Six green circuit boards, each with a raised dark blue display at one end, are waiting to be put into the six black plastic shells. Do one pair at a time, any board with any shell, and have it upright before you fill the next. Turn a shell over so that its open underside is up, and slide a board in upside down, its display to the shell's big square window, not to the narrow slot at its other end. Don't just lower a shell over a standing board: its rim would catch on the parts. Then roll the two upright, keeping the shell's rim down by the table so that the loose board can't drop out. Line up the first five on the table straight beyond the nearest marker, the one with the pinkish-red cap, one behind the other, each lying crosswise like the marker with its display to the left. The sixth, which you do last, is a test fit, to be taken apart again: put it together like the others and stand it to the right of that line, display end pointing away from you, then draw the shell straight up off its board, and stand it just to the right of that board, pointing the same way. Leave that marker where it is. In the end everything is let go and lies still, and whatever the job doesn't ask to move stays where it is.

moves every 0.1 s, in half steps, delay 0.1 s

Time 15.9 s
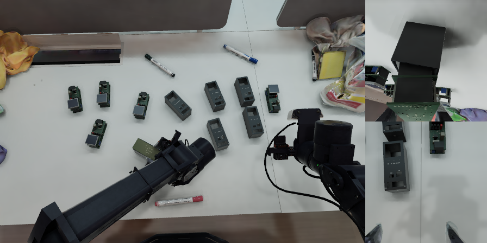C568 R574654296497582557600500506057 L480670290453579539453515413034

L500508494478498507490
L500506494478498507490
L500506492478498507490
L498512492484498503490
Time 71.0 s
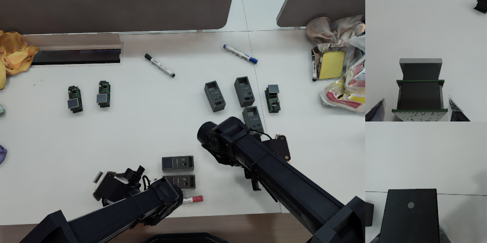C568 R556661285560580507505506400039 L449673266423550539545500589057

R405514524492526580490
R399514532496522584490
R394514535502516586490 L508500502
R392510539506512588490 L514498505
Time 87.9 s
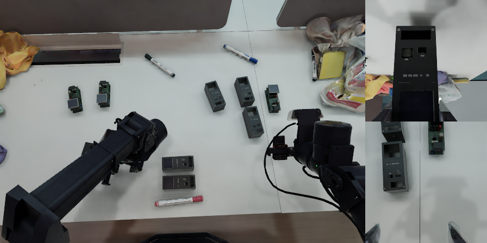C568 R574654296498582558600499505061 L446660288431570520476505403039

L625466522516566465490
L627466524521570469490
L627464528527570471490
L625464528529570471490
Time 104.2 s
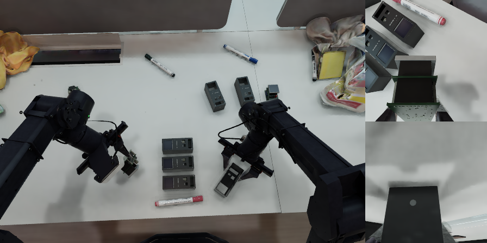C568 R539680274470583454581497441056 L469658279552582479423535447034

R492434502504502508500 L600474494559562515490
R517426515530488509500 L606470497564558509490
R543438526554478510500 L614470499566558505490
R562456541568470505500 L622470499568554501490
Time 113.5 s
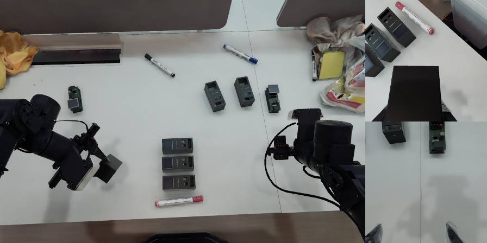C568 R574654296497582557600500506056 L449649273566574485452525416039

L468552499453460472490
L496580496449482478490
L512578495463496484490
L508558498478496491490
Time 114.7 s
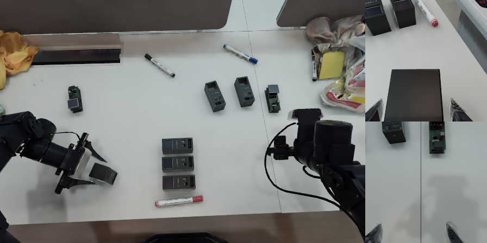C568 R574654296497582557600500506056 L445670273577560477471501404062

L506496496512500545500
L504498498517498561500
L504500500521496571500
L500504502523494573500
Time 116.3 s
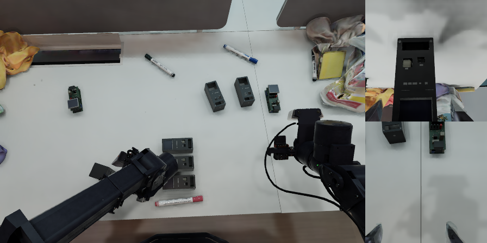C568 R574654296497582557600500506056 L449669272428566522470499405062

L494488502504500506500
L494492502
L494494502
L494494502
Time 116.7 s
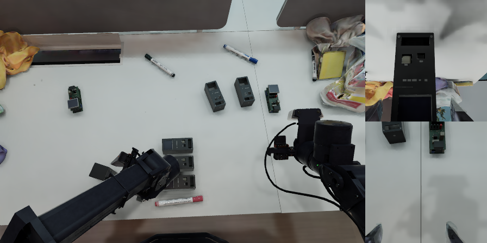C568 R574654296497582557600500506056 L448668272428565522470500404062

L496496500
hold
hold
hold
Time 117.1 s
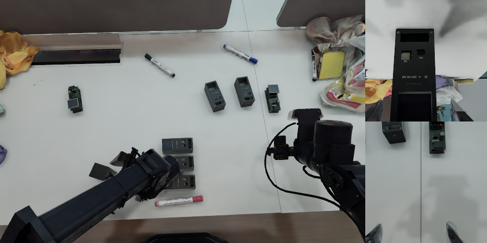C568 R574654296497582557600500506056 L448668272427564523470500405062

hold
L498500502502500500460
L498498504502500500460
L498498504502500500460
L498500504500500498461
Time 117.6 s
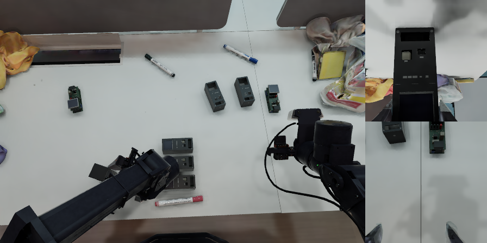C568 R574654296497582557600500506056 L448668272427564523470500405039

L500480506500502498461
L504460508500502496461
L537446530501514480490
L568446549498526466490
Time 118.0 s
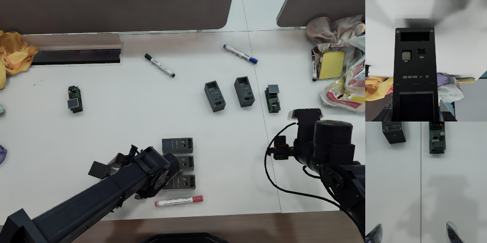C568 R574654296497582557600500506056 L450662275430567525467502405039

L595452566504540464490
L607456575511550468490
L613454577521558471490
L615450581529562469490
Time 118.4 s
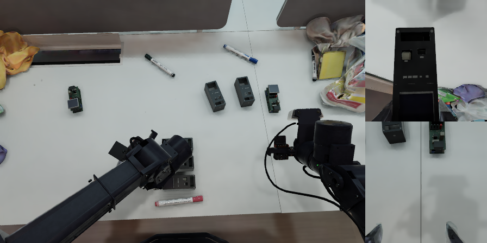C568 R574654296497582557600500506056 L468655287455577546444516419039

L616448585532566463490
L618450585530570461490
L622454587534572463490
L626456590538572466490
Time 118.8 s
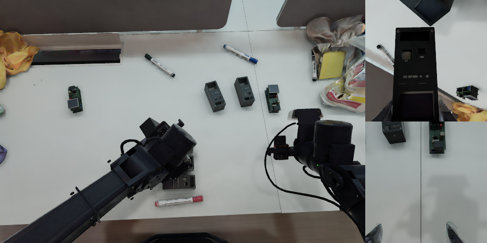C568 R574654296497582557600500506056 L488649302496573569422541452039

L593496564531550475490
L556532541523528485490
L529560519512512493490
L519558517510504490490
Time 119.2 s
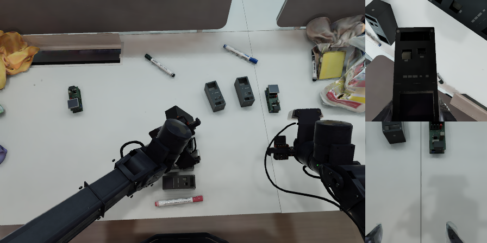C568 R574654296497582557600500506056 L498658308517565574417550474039

L517530517497482486490
L519510519483462481490
L515496517475448477490
L507504512469446475490
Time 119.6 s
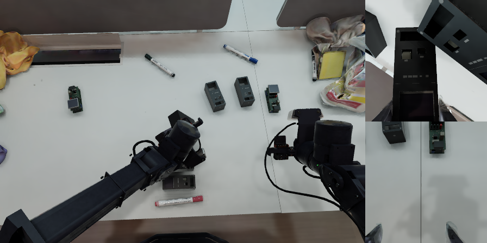C568 R574654296497582557600500506056 L501664311508572569427551455039

L498508510465448472490
L494504510463450468490
L492500510462456462490
L490502510462460458490
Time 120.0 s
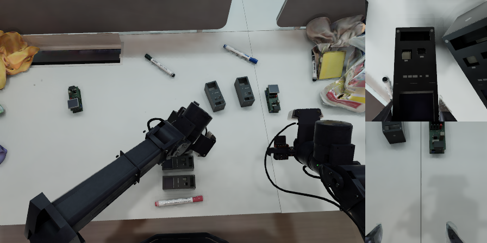C568 R574654296497582557600500506056 L499666313501586551455546424039

L490506510462464454490
L490510508462468450490
L490514504462476446490
L492518502463480442490
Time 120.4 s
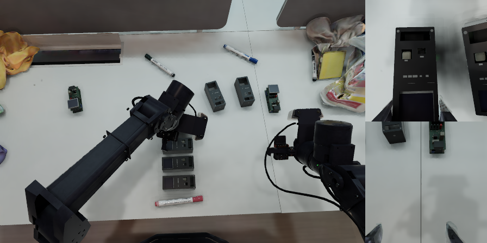C568 R574654296497582557600500506056 L494669315516594531485534407039

L494524492463486440490
L499528484465492438490
L505530476467498440490
L509530470466502442490
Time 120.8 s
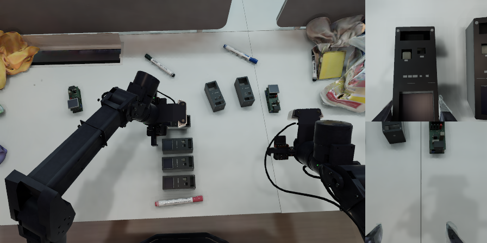C568 R574654296497582557600500506056 L488674316545588517506516401039

L517522471474506453490
L519514483482508463490
L516504491491506478490
L516498493495506486490
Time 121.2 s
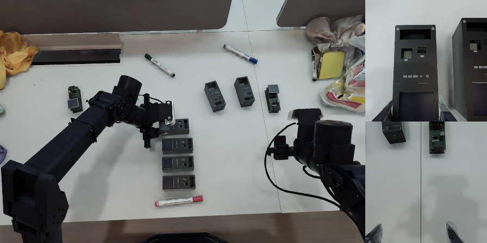C568 R574654296497582557600500506056 L488678313561579506508502400039

L518500493498506492490
L516500493498504492490
L516500493498504492490
L516498493498504492490
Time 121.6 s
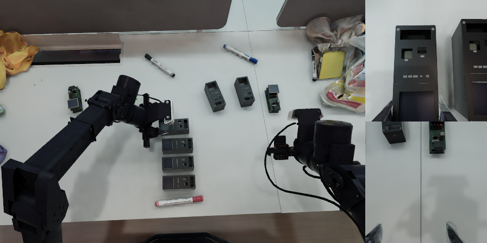C568 R574654296497582557600500506056 L488678313562578506507502400039

L514498493498504494490
L512498493498504494490
L508498496
L502500498
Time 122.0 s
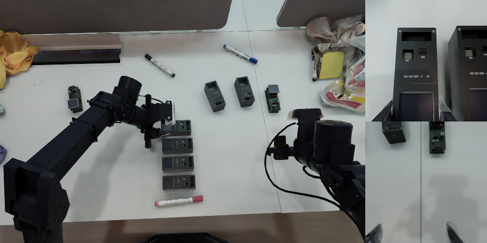C568 R574654296497582557600500506056 L490678313564576504506501400039

hold
hold
R473508527502492500500 L500498498500500500508
R446518554504484500500 L498496498
R416526580508480500500 L498498498500500498514
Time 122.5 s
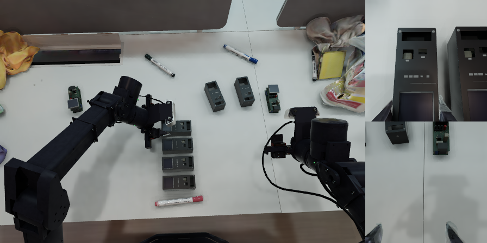C568 R569656300494582556599500511056 L490678312565576504505501400039

R404526596510478500500 L498498500500500500507
R399526602512480501500 L496472506
R401526604512484501500 L494446510
R401524602512486503505 L471442517504486504500
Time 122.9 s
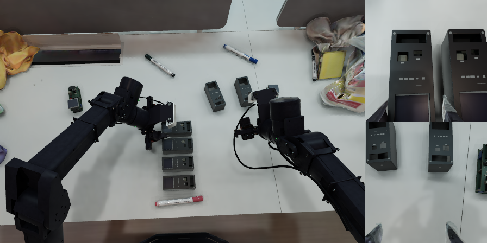C568 R549663318485580558597500526056 L491676311565576501504497400047

R404524600510488502505 L451442522504472508500
R422518579508492502500 L408462536501446516500
R441514559508496502500 L372482546497424522500
R471504533 L357490556499414522500
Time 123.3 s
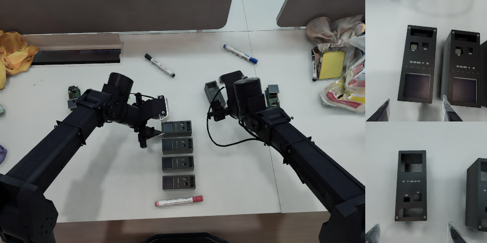C568 R533669333479577560595500533061 L479670312558581513529495405047

R491498514 L359488556503412518500
R500494506 L363486554507410514500
R502492506 L361484554509410512500
R502494504 L359482556512408511509
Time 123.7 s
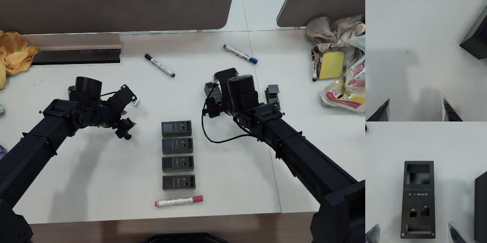C568 R532669335479577561594500533061 L455672319536586536574498433047

R502496504 L359480554514408507509
R500496504 L358478550518408505506
L358476548522408503500
L362474546524412501500
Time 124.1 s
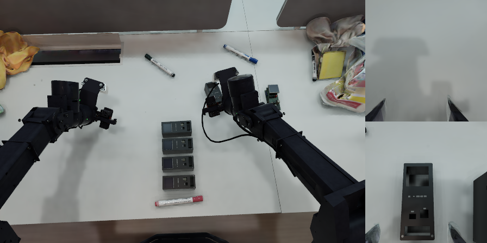C568 R532668335479576561595500532061 L432673325509585552598501481055

L366470542526416501500
L390470535524432501500
L413476528522448503500
L445480518516468503500
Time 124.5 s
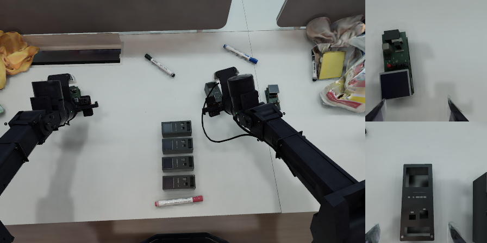C568 R532668335479576561595500532061 L415671330488579560598499520055

L463480512510482504500
L473480511508490506500
L475480511508490506500
L475478511508490506500
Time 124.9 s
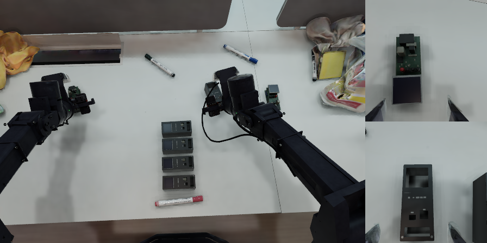C568 R532668335479576562595500532061 L414671330487579560597498524055

L475478511508492506500
L480482509506494506500
L488488505504496504500
L494492502
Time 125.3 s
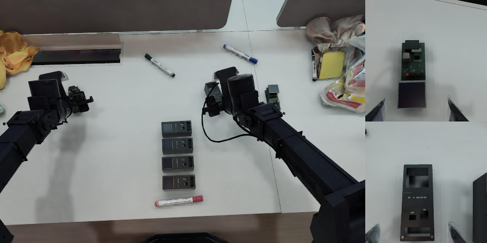C568 R532668335479576562595500532061 L412669331483577561596500527055

L498494502
L498496500
L498496500
hold
hold
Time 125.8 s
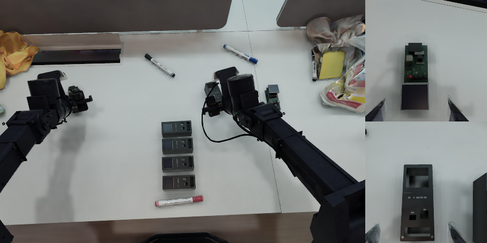C568 R532668335479576562595500532061 L411669332482577562596500528055

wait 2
R500518504 L496518504
R498536508498498500500 L492536510
R498550510 L491556512
R498554510 L496566510
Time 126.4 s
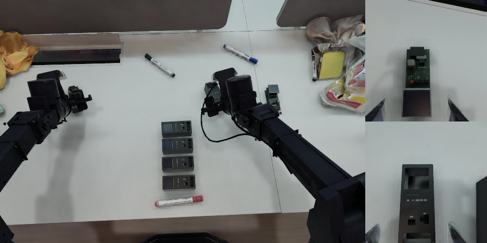C568 R531675337480577561595500532061 L409674333481576562596500529055

R498540510 L500552510
R498530508 L502538508
R500514504502498500460 L504524504500502500460
R500508500500498500460 L504518500500502500460
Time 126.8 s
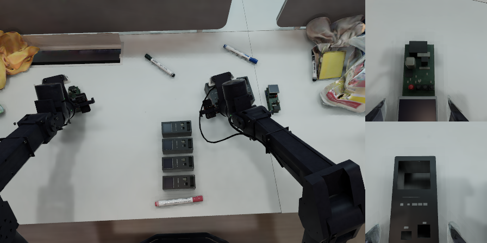C568 R531680338479576561595500532046 L409679335481576563596500529042

R502504498500498500460 L502514500498502500460
R502504498500498500461 L502514498498500500466
R502476498500500500461 L504492492492504502466
R502446496498500500461 L507468486488506505466
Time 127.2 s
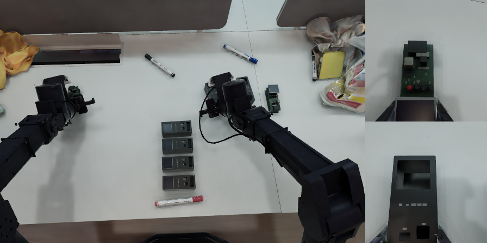C568 R531680338479576561595500532039 L409679335481576562596500529034

R518436465476506509490 L518452457467518521490
R531440435455514516490 L529444435450528534490
R546462408433524523490 L536460419438538539490
R549476394423530525490 L532480409432542539490
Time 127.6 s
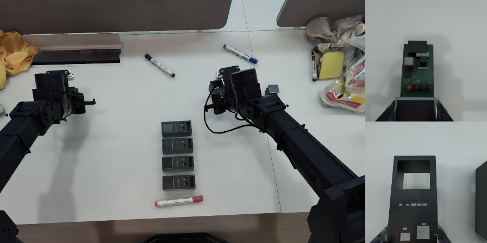C568 R536668331477586545596513523039 L414668327475585546597522512034

R547480388421536527490 L526488409432544541490
R543480390423540525490 L524490413434546539490
R539482392425542525490 L522494415432550539490
R539484396425546525490 L520490415432552537490
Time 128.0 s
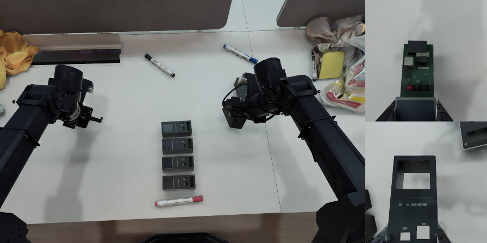C568 R545663313469595509594531488039 L420663313464591520587541472034

R537484398425550523490 L520488417434554537490
R534480401427552523490 L520488419436554537490
R530478405429552523490 L517488423436556537490
R530480407431556523490 L515488425436556535490
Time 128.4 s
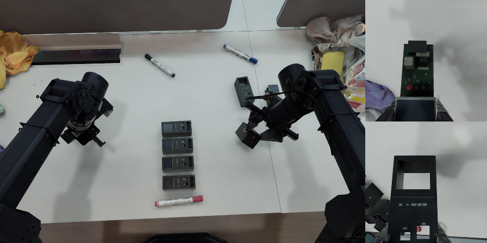C568 R553661297455588481579529446039 L425660299448585503560539430034

R530480407437560523490 L515490427436558535490
R530478409443564524490 L515494427438560535490
R521496431449554520490 L513512435440556535490
R510516450453542518490 L511526442444552534490
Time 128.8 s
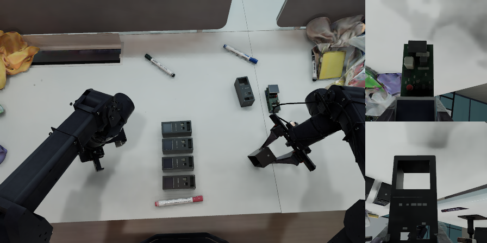C568 R560660282437573474549511413039 L430661287432573497524518404034

R499534474467522513490 L504536462461536524490
R495544488480510509490 L499544476473522517490
R492536496490504506490 L496534490488512509490
R494522496494504506490 L494526492492506508490
